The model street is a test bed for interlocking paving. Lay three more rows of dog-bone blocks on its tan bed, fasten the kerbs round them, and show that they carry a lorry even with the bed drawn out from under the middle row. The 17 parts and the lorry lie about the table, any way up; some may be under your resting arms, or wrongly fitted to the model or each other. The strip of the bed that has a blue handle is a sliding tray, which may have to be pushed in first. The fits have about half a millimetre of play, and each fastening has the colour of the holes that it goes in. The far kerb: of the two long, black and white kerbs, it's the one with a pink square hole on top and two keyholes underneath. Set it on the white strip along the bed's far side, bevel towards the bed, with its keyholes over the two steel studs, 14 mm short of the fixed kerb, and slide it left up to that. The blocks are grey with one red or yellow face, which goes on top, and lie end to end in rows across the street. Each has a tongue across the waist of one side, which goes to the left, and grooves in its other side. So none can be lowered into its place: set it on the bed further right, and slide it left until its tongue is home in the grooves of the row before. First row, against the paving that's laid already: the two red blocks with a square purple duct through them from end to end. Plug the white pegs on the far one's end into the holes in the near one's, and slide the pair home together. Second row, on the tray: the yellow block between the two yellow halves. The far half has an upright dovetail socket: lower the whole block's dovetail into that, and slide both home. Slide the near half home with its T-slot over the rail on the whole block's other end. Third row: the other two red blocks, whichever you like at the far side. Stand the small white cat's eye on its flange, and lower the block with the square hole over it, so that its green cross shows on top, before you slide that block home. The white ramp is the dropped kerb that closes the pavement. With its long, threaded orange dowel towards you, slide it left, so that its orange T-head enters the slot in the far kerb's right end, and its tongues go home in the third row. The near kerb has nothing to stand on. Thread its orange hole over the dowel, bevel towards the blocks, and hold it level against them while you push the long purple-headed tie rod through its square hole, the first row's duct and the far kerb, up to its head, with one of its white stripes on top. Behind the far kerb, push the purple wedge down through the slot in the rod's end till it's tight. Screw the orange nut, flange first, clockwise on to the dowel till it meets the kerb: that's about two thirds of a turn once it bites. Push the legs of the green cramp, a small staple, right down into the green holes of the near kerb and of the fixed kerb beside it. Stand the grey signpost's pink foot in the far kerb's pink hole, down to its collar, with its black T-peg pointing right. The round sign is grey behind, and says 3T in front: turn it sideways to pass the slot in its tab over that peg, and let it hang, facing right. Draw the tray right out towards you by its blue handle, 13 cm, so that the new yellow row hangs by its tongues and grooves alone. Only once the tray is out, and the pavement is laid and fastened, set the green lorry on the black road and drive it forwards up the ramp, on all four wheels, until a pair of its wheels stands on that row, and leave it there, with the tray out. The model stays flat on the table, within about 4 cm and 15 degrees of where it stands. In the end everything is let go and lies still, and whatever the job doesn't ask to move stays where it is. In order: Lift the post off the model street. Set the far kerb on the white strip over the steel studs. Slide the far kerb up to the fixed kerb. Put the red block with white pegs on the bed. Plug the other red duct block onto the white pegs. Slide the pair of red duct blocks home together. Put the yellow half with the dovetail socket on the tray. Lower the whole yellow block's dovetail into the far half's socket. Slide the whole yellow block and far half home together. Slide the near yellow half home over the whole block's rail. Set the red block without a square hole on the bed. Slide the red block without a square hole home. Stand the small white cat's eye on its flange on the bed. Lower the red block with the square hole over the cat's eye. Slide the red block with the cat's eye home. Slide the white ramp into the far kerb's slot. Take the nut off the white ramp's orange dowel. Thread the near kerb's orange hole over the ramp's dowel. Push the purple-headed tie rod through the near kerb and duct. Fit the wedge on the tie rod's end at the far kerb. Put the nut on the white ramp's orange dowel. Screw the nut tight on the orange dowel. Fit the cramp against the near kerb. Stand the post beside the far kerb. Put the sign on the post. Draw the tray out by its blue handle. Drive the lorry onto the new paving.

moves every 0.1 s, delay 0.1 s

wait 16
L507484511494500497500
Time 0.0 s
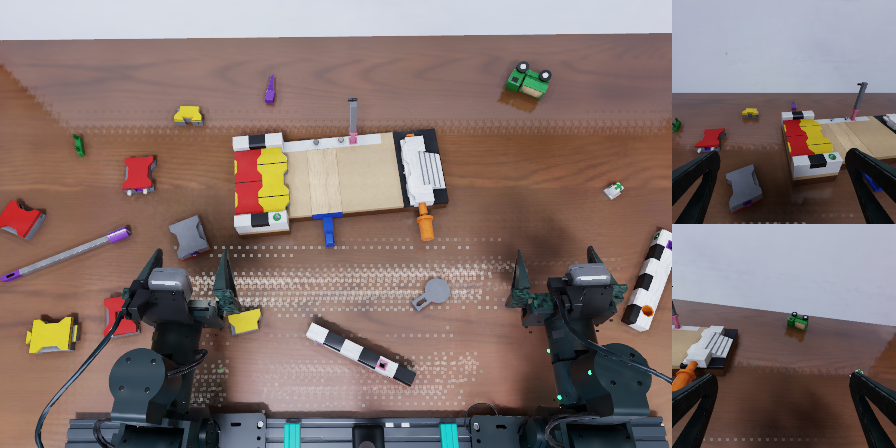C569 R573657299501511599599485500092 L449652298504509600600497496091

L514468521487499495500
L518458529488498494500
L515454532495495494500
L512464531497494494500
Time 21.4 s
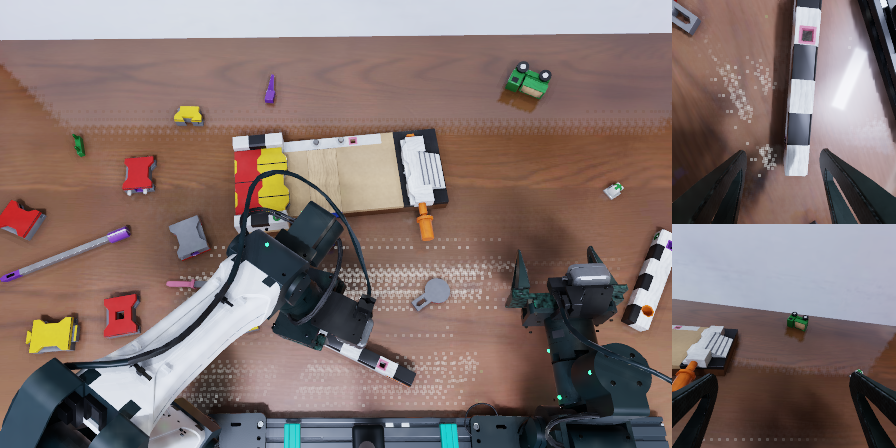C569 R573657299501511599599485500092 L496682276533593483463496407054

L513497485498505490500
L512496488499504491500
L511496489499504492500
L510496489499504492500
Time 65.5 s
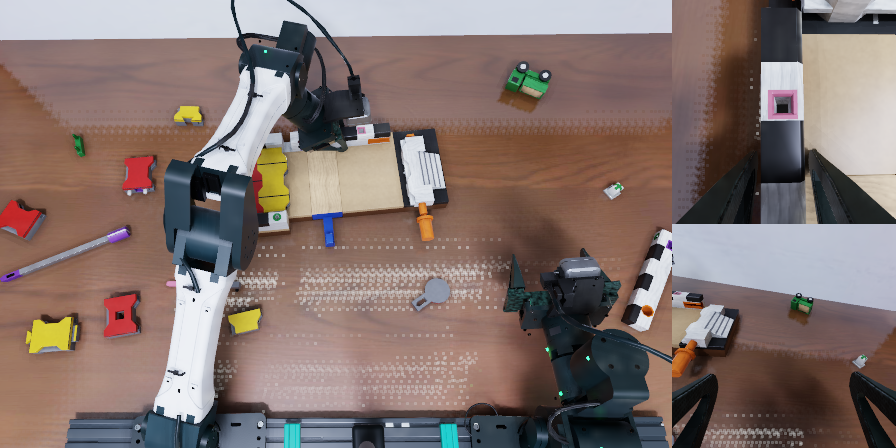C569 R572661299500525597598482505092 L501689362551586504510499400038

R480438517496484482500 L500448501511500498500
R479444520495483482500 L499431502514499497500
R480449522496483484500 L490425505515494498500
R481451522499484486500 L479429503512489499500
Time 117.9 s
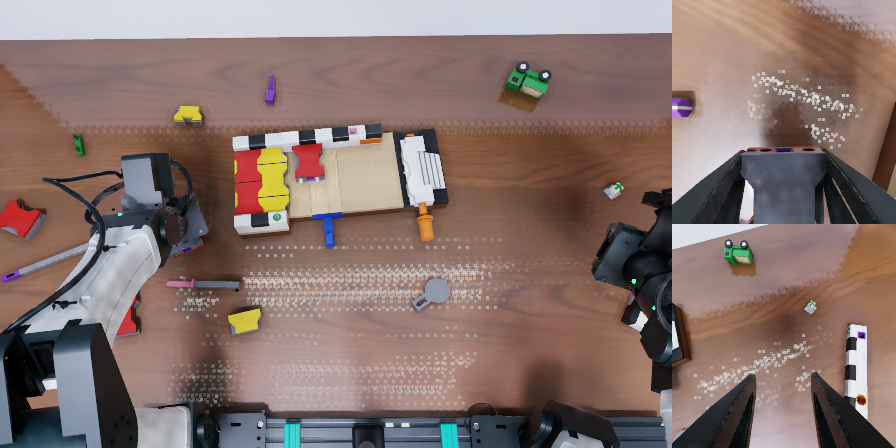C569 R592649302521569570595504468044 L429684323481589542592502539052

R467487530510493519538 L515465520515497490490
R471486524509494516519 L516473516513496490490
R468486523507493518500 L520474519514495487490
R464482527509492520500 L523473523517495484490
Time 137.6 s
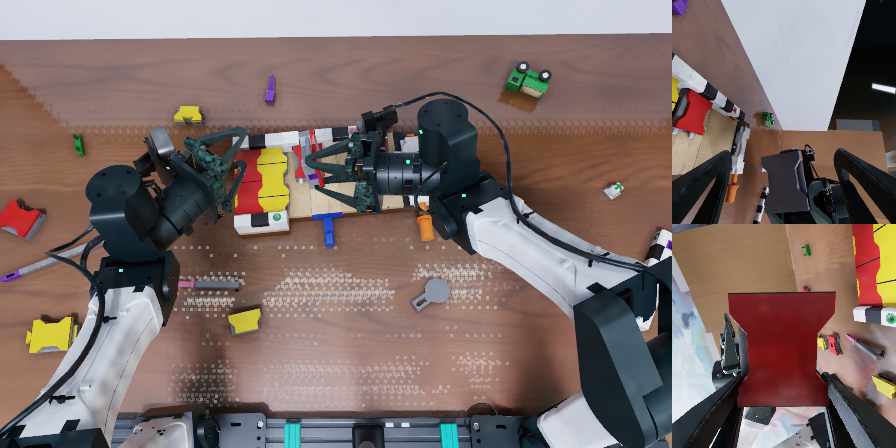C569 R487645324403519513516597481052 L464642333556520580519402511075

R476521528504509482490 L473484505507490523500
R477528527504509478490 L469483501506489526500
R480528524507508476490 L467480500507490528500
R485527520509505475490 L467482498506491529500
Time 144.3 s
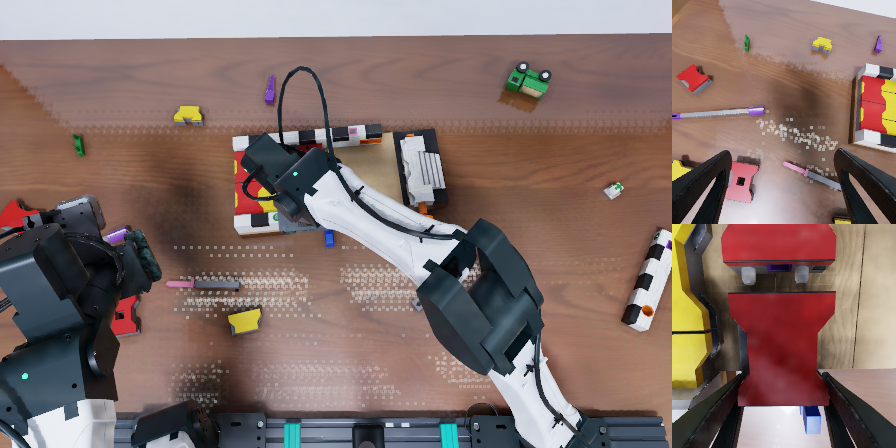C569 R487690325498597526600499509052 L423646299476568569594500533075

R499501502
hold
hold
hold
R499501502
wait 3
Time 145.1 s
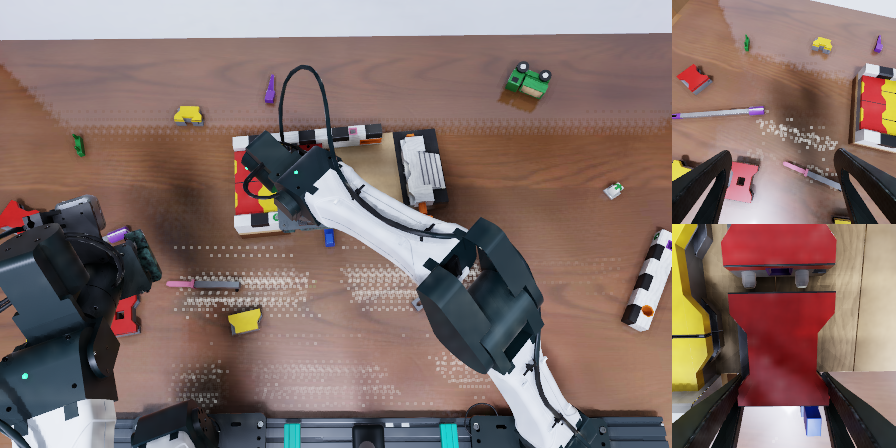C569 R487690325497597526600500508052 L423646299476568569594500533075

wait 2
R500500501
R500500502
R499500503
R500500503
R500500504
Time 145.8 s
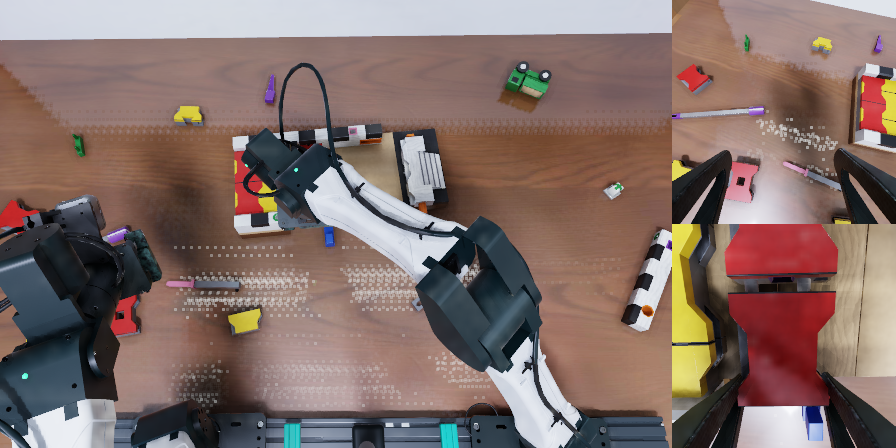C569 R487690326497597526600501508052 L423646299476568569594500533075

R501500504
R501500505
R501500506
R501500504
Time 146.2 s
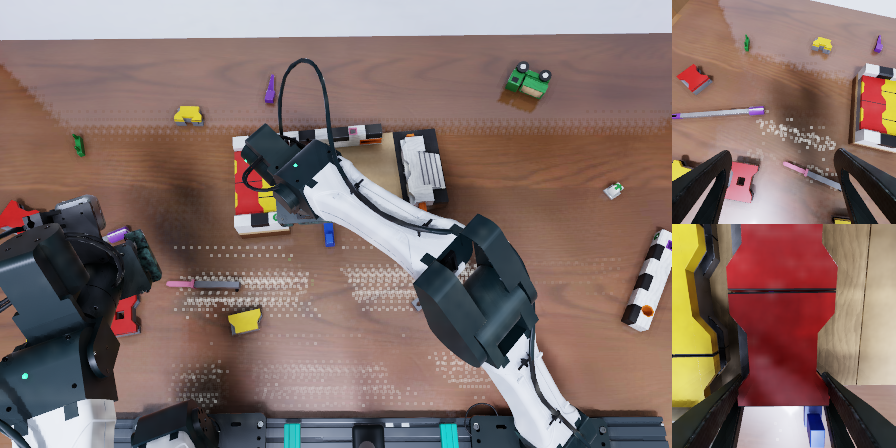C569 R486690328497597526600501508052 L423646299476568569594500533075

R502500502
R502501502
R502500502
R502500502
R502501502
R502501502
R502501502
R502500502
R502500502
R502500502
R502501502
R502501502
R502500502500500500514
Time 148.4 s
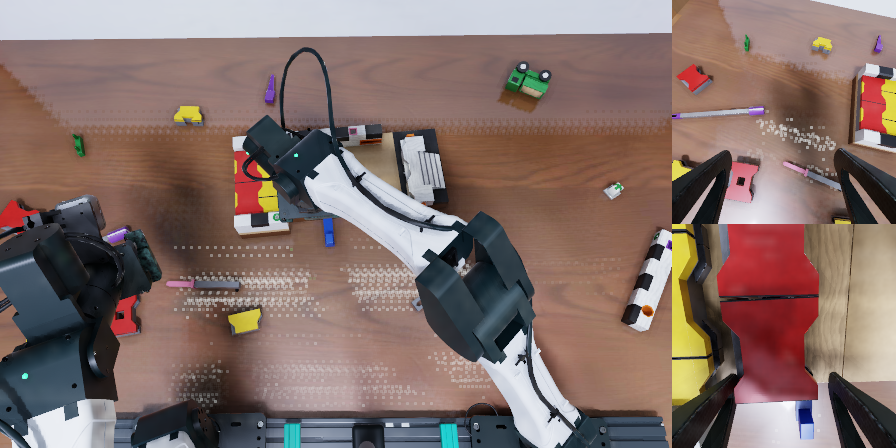C569 R488687329499597523600499508063 L423646299476568569594500533075

R497468504500488502500
R499484505498482502500
R503495504496477502500
R503499503495474502500
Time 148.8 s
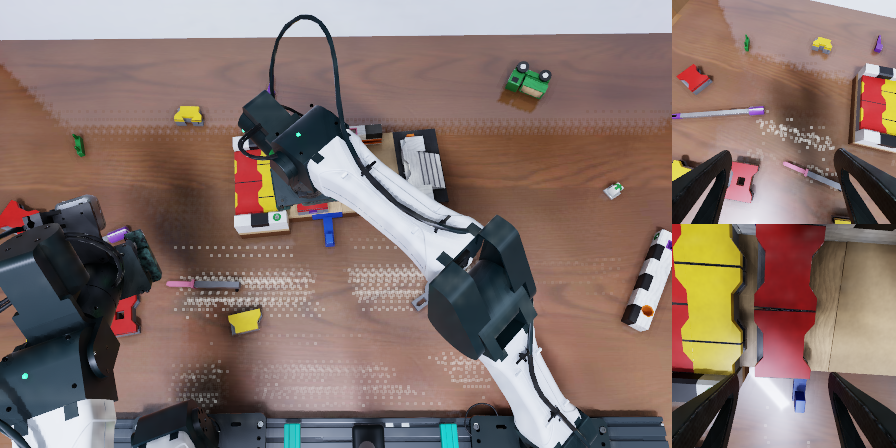C569 R487678331494597523598501519063 L423646299476568569594500533075

R501500502495472502500
R499500502496471503500
R499498501497471504500
R499496501498471505500
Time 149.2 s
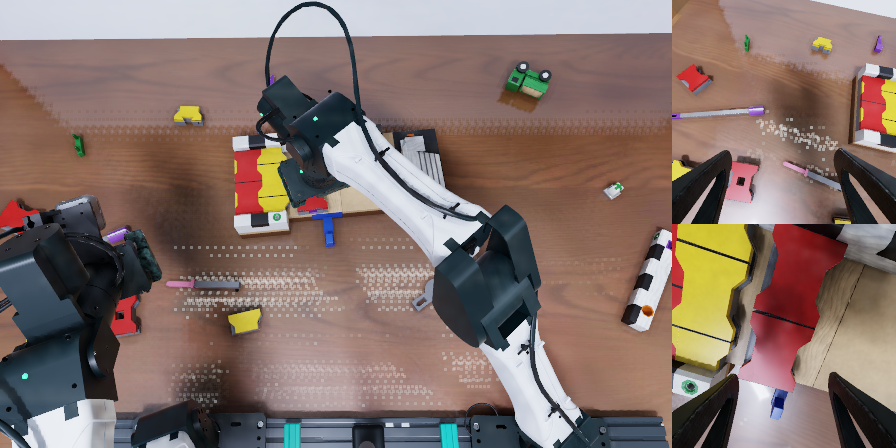C569 R489680333489598516590503543063 L423646299476568569594500533075

R499495502499471505500
R498496503499471506500
R498496504500471507500
R499495503501471507500
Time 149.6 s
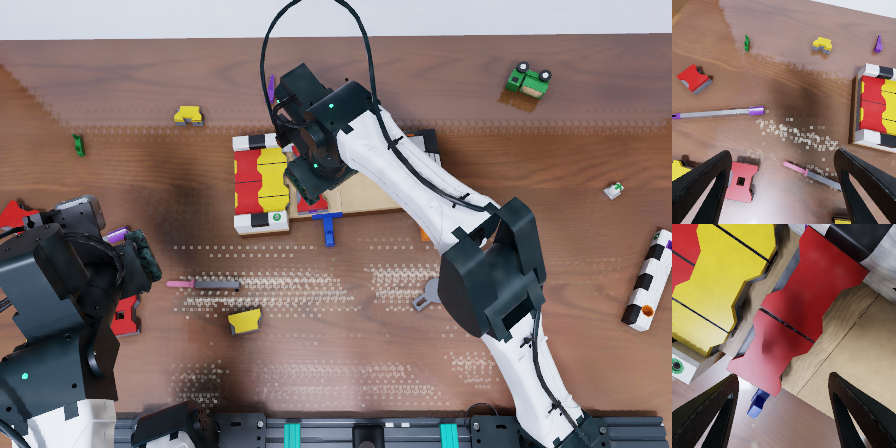C569 R490680336481598510576508565063 L423646299476568569594500533075

R499494502502471508500
R497493503502471509500
R497493503503471509500
R498494502503471509500
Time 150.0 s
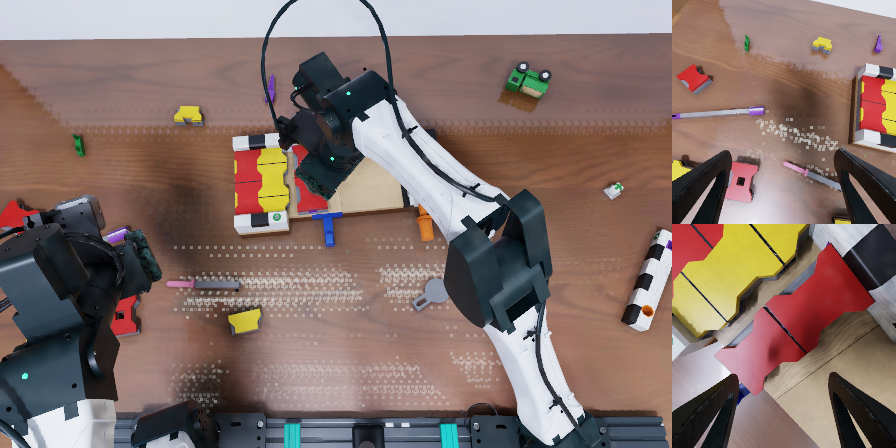C569 R492680338473596506555511583063 L423646299476568569594500533075

R499493502504471510500
R498491502505472511500
R499490502506472511500
R498490503506472511500
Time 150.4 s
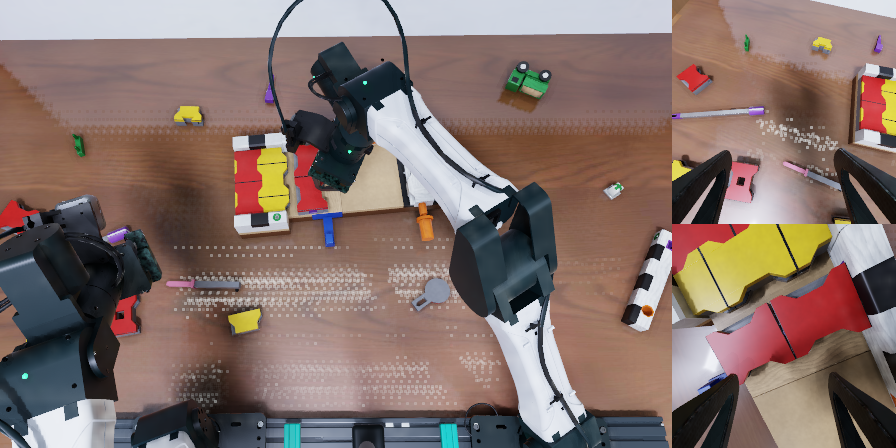C569 R493681341465594501531511594063 L423646299476568569594500533075

R497490503507473512500
R498491502507473512500
R498498501507476511500
R497505500507480510500
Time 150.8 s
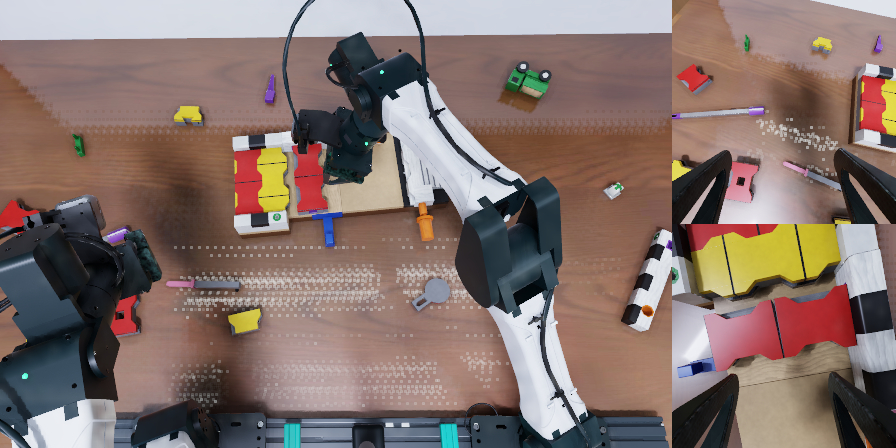C569 R495680344457590498506505600063 L423646299476568569594500533075

R496515497504486508500
R498524489499491504500
R495522487497495503500
R493520487496497502500
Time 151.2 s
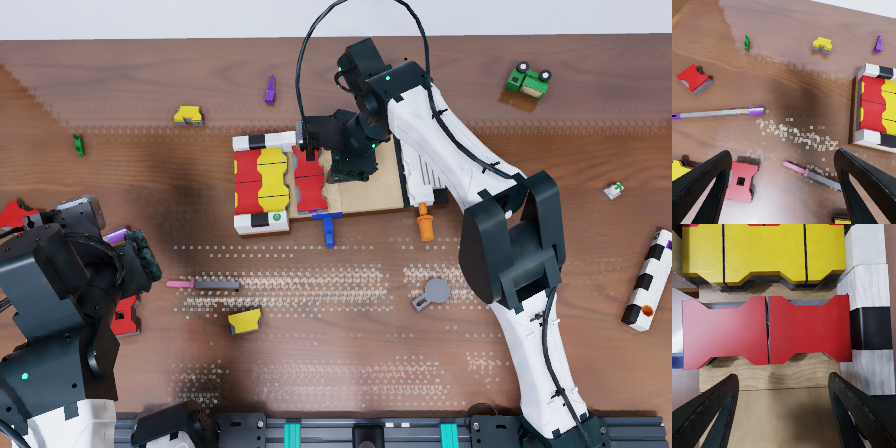C569 R494685346452588499493497600063 L423646299476568569594500533075

R490513487495498501500
R488509487495498501500
R485504487496499501500
R481498488497499502500
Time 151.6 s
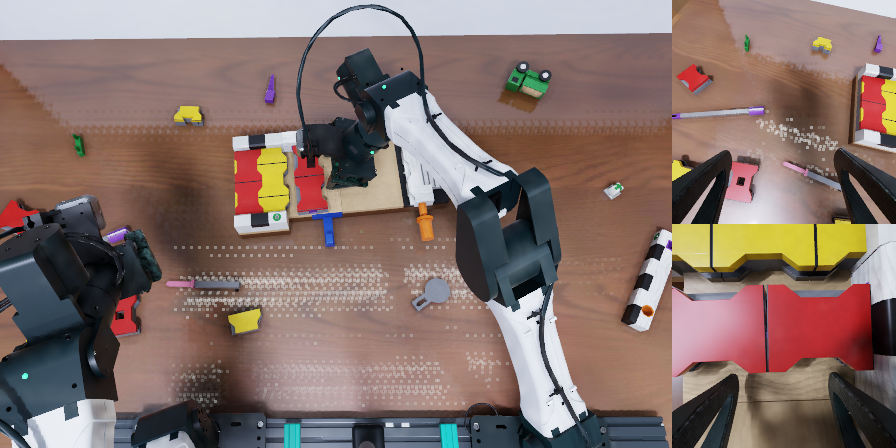C569 R494690346452588497492499600063 L423646299476568569594500533075

R479495489498499502500
R480496491498500502500
R483496492498500502500
R484495492498500502500
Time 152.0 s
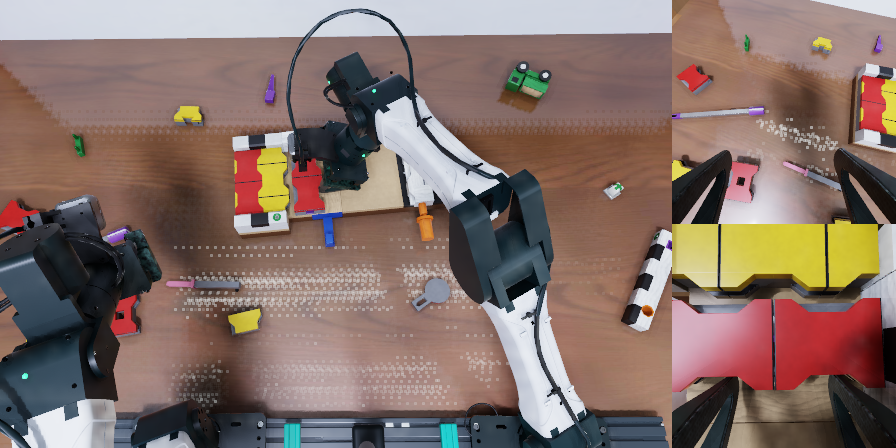C569 R490690344452587496490499600063 L423646299476568569594500533075

R483495492
R483495492
R486496492
R489496491497500501500
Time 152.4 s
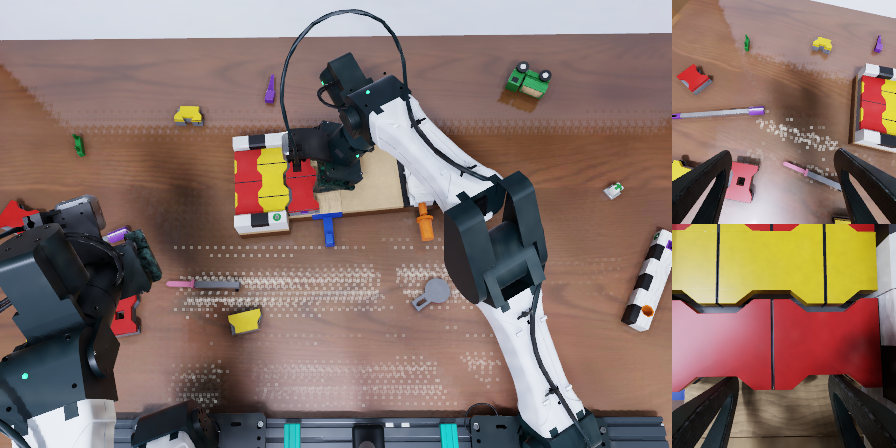C569 R488690344451587497490498599063 L423646299476568569594500533075

R491496492497501501500
R491496492
R491496492
R491495492
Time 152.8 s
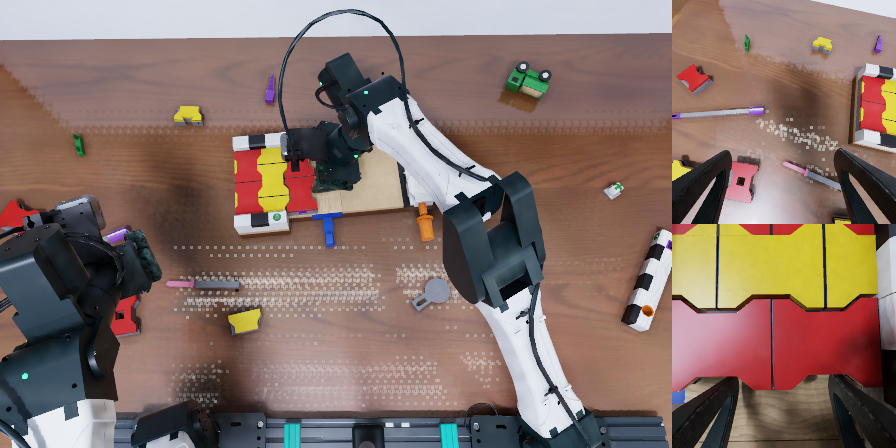C569 R487690344451587496491499600063 L423646299476568569594500533075

R491495492
R492495492
R492496492
R492496492
R492495492
R492496492
R492496492
R492495492
R492495492
R492495492
R492496492
R492495492
R492495492
R492495492
R492496492
R492495492
R492495492
R493496493
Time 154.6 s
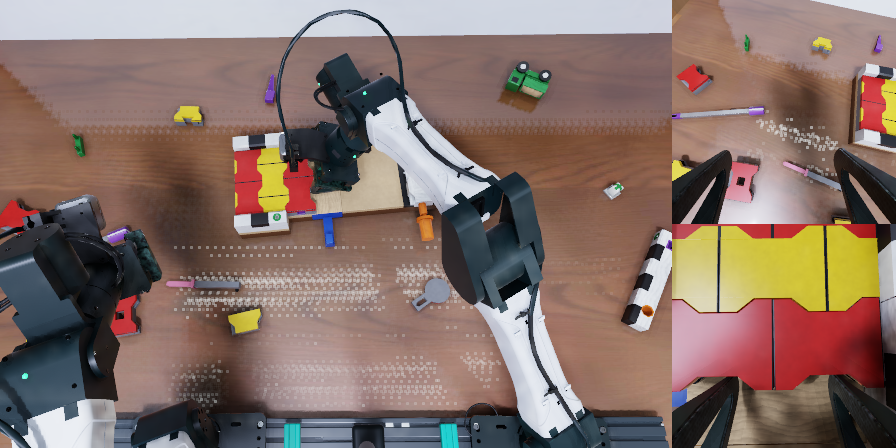C569 R487690344451587496491499600063 L423646299476568569594500533075

R494496494
R494496494
R500494495 L500497515498502500510
R506493496 L500493530496505499510
R511491497 L499490540496507499505
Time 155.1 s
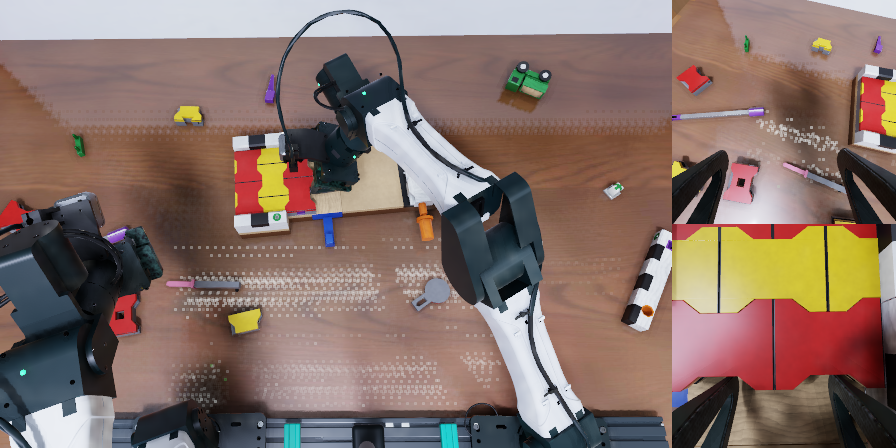C569 R487690344451587496491499600063 L423646301476569568595500532082

R510492496 L500493529498506500500
R510483496 L502493530499507501500
R509475495 L503494536499508501500
R507466497 L502497544497508500500
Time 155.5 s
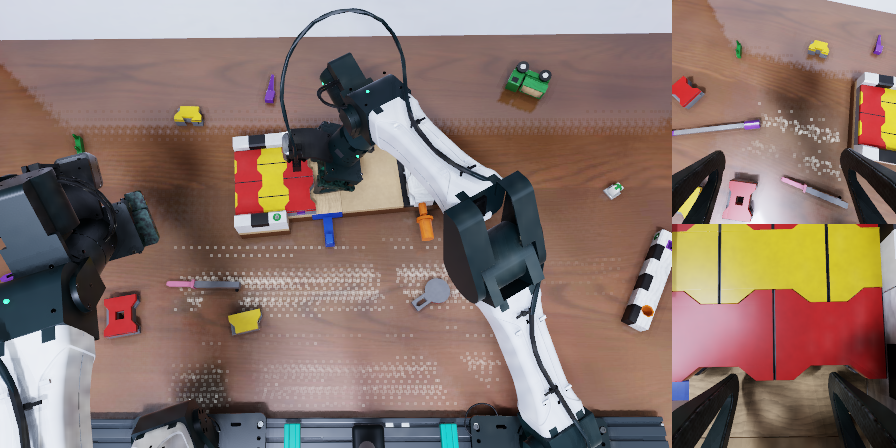C569 R488690343452587494491502600063 L422645312480573565596501528084

R505467500502500502500 L503500530498506500500
R501460505505500504500 L503501530498507500500
R501455503504500504500 L503502535498507500500
R500447504505499504500 L503506544497508499500
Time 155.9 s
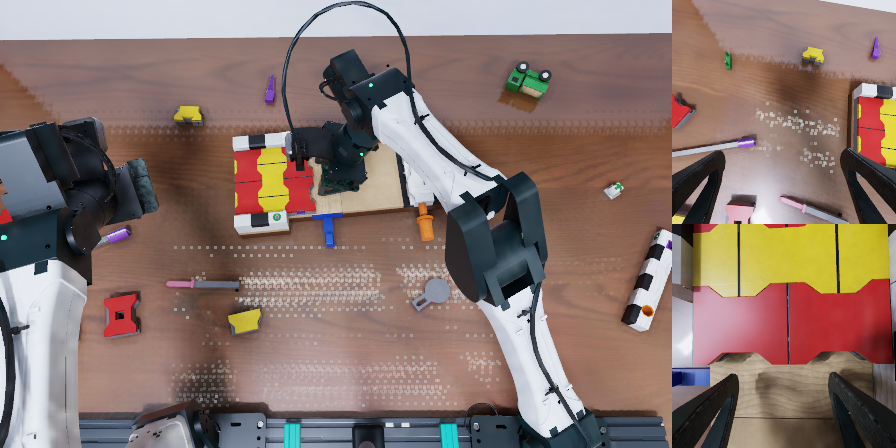C569 R490687342453588491491506599063 L421645323483576563597502524084

R499455505506499504500 L504506530498507499500
R499468504505499504500 L505508529499507500500
R501480500503500503500 L505508534499507500500
R501481500502500503500 L506513542498508499500
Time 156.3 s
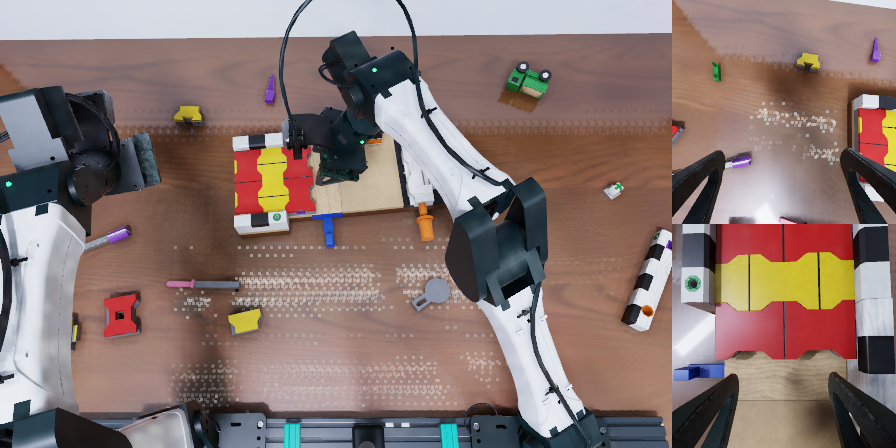C569 R490679343452588493491503600063 L420648334487579560598502519084

R501481500502500503500 L506512528498506499500
R502481500502500503500 L506514527499506499500
R501481500502500503500 L506514532499507500500
R502481500502500503500 L507520539498508499500
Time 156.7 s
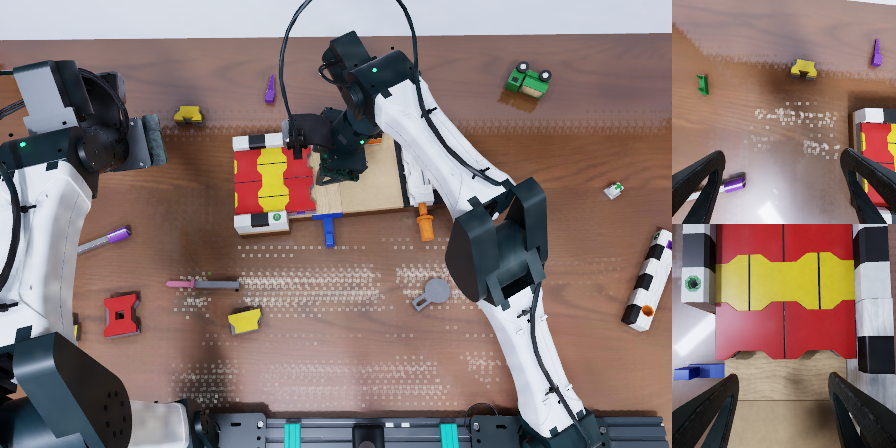C569 R490679343452588493491503600063 L420653344490581558599502514084

R501481500502500503500 L508518526498507499500
R501481500502500503500 L508519525498506499500
R501481500502500503500 L508518529499507500500
R501481500502500503500 L509525536498507499500
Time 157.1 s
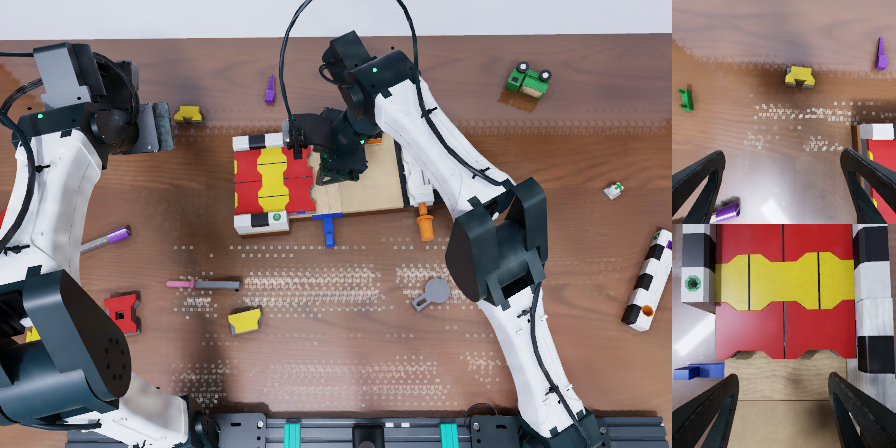C569 R490679343452588493491503600063 L421659353493582556599502510084

R501481500502500503500 L509522524498506499500
R501482500502500502500 L509524522498506499500
R500482500503500502500 L509524525499506499500
R499483501503499502500 L510528530499507499500
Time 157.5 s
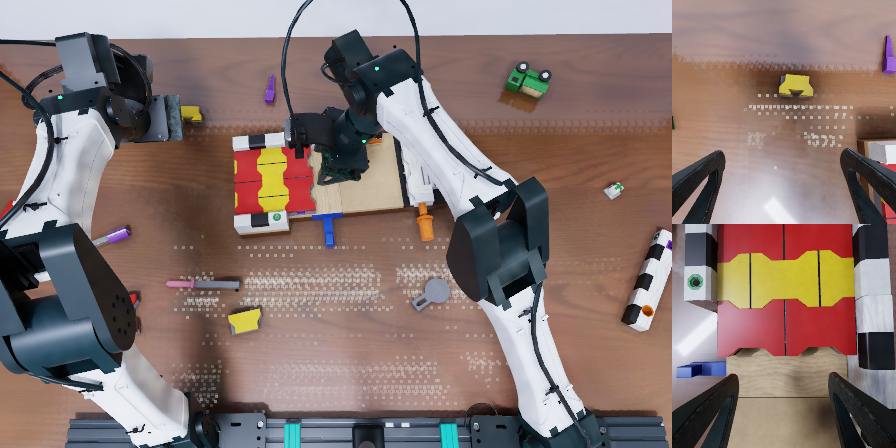C569 R490679343452587493491504600063 L422667361495584554600502506084

R499486500503499502500 L510526520497506499500
R499488500502499502500 L510523516498506499500
R499490500 L509517516499505499500
R499491500 L509517515499505499500
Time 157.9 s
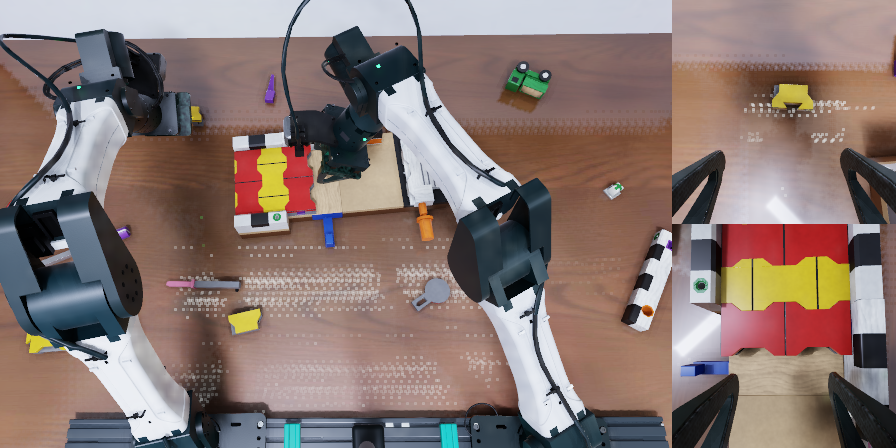C569 R490677343452587493491503600063 L423674368498586552600501502084

R499491501 L509519512499505499500
R499491501 L509517510499504499500
R499491501 L508514509500504499500
R499491501 L508511509500504499500
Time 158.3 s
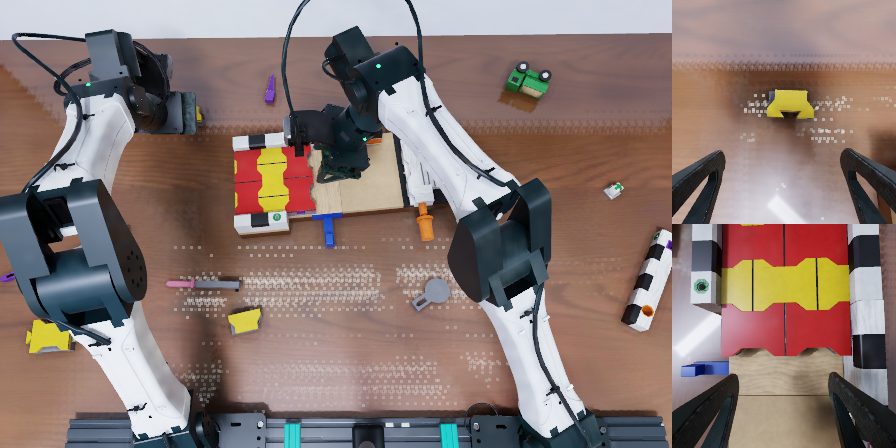C569 R490677343451587493491503600063 L424679371499586551600501500084

R500492500 L508511508500504499500
R499492500 L508512508499503499500
R499493500 L509513508499503499500
R500493500 L508511506499503499500
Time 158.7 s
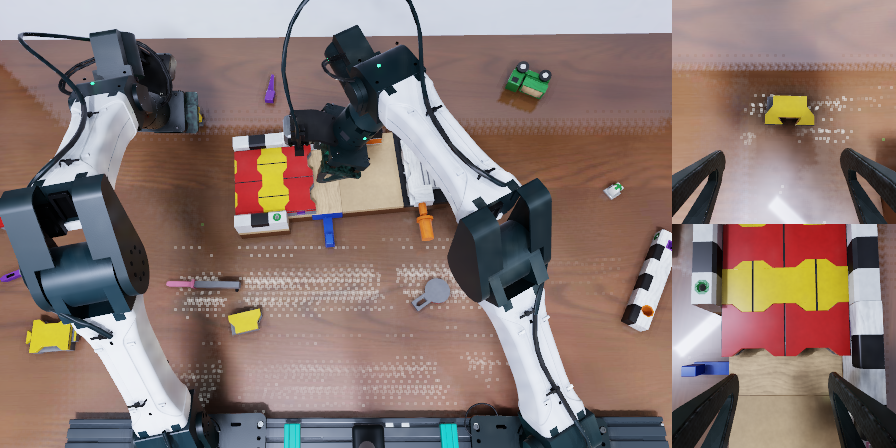C569 R490677343451587493491503600063 L424681373500586551600501499084

R499493500 L508508504500503499500
R500493500 L507506503
R500493500 L506505503
R499493500 L507506502
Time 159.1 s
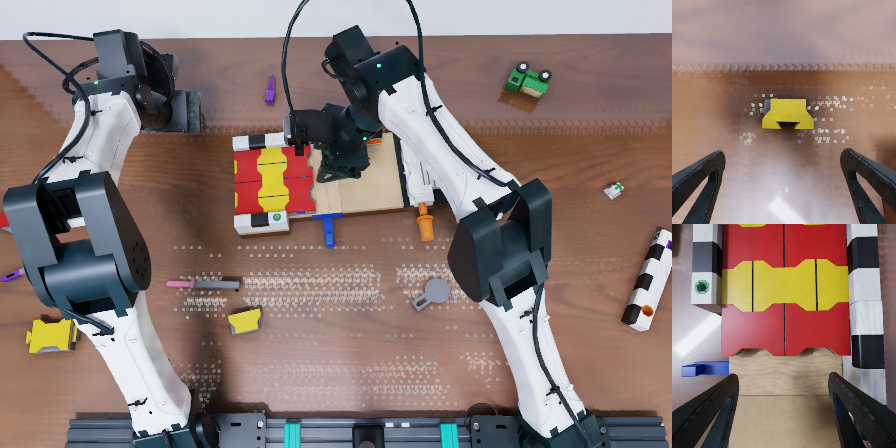C569 R490677343451587493491503600063 L424682373500586551600501498084

R499493500 L507506502
R499493500 L507506502
R499493500 L506506502
R499492500 L506506502
R499493500 L506506501
R499492500 L505506501
R499492500 L505506501
R499493500 L505506501
R499492500 L504506501
R499493500 L504505500
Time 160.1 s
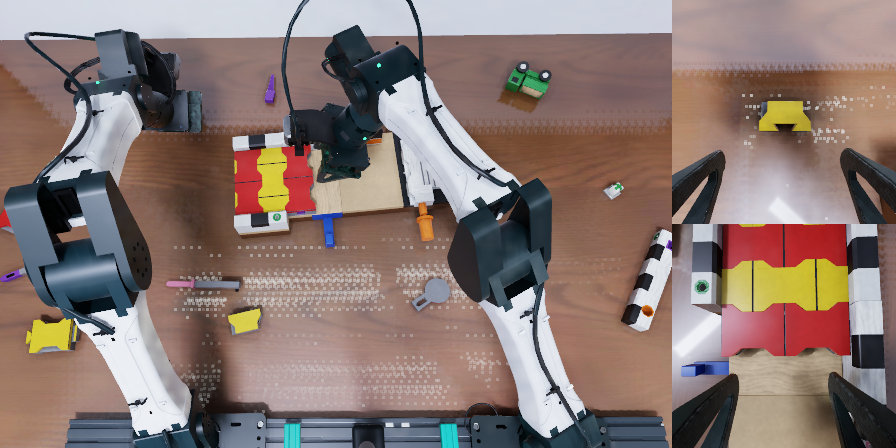C569 R490677343451587493491503600063 L425682374501586551600501497084

R499493500 L502503500
R499493500 L501502500
R499493500
R499493500 L501502500
R499493500 L501502500
R499493500 L501502500
R499493500 L501502499
R499493500 L501502499
R499493500 L501502499
R499493500 L501502499
R500493500 L501502499
R500494500 L501502499
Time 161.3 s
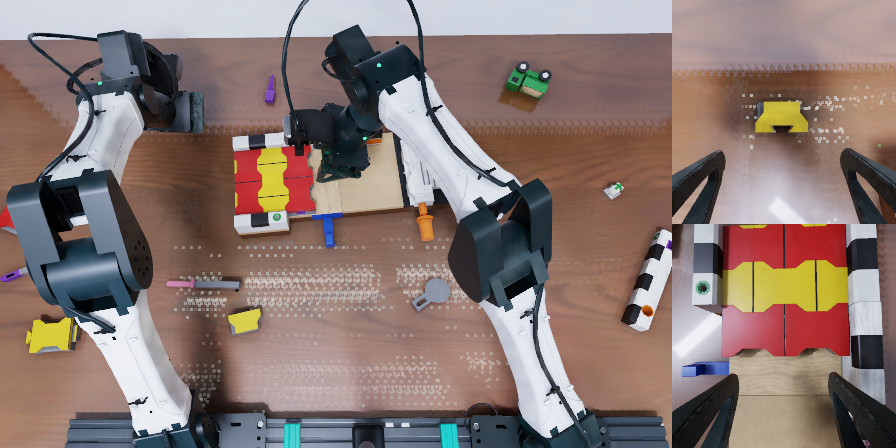C569 R490676343451587493491502600063 L426683374502586551600500496084

R500497500 L501502499
L501502499
L501502499
L501502499
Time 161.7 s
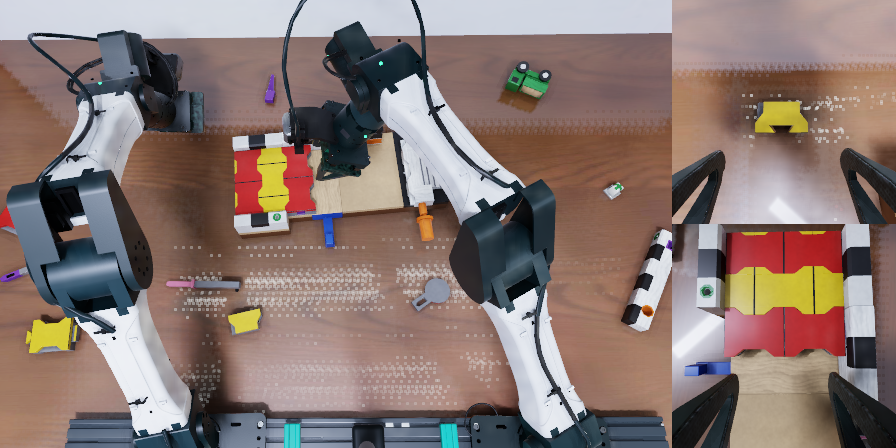C569 R490675343450587494490501600063 L426683374502586551600500496084

L500511504
L499518509
L499517508499501500500
L500514508
L499507511
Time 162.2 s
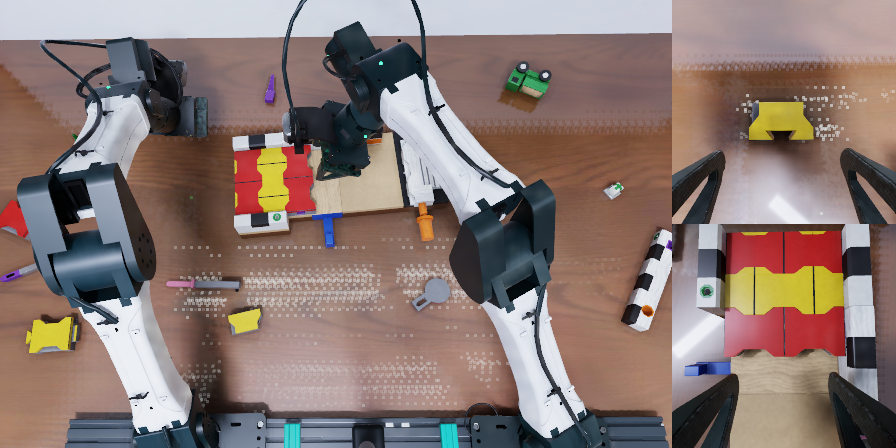C569 R490675343450587494490501600063 L426689375502587549600500496084

L499504512503501501500
L500505509
L500505508
L500504508
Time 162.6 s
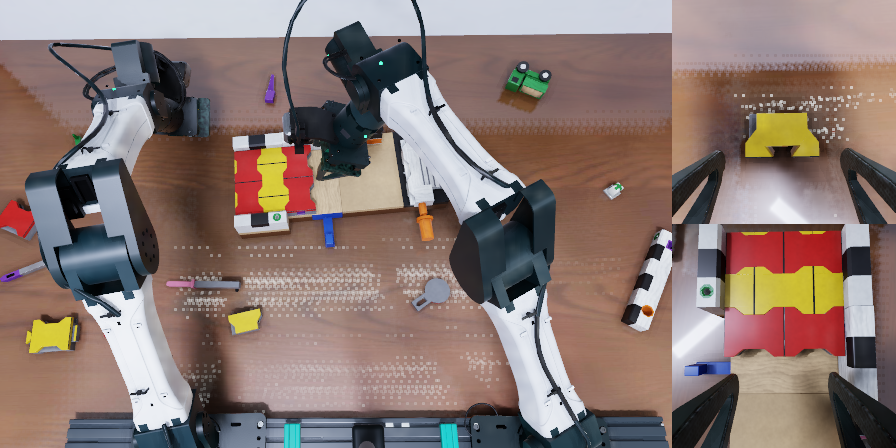C569 R490675343450587494490501600063 L426692378502587550600500495084

L499502507
L499502506
L499502507
L499503508
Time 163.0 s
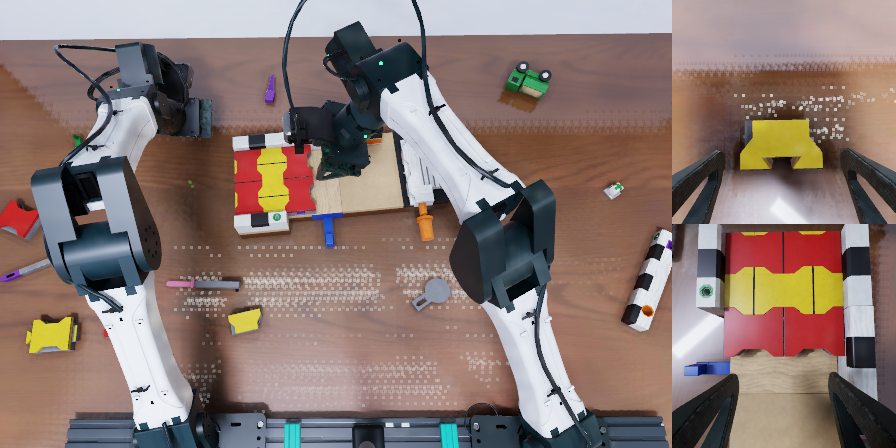C569 R490675343450587494490501600063 L426695379502587550600500495084

L499502506
L499499504
L499497504
L499496504
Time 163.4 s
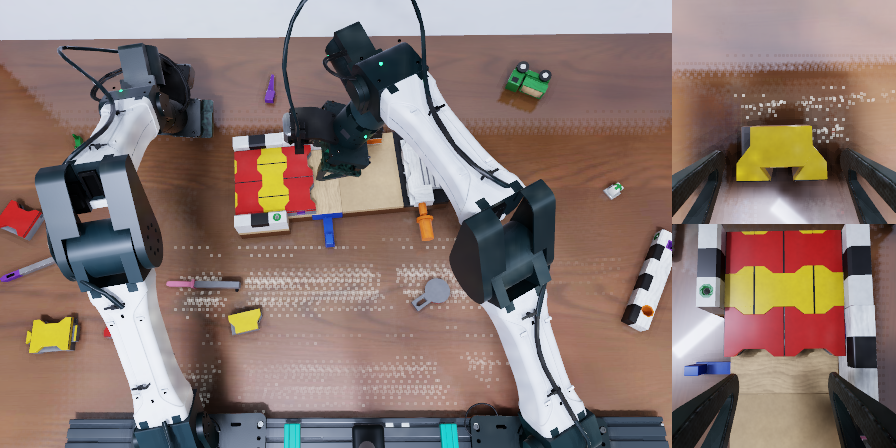C569 R490675343450587494490501600063 L426696380502587550600500495084

L499496504
L499496503
L499496503
L499496503
L499496503
L499496503
L499497503
L499497503
L500499501
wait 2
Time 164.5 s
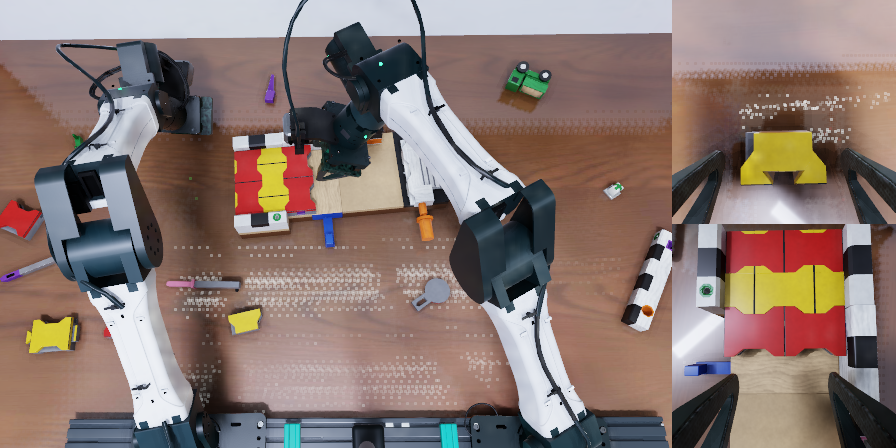C569 R490675343450587494490501600063 L426695381502586551600501495084

hold
L499501500500499500460
L499501499500499500460
L499501499500499500460
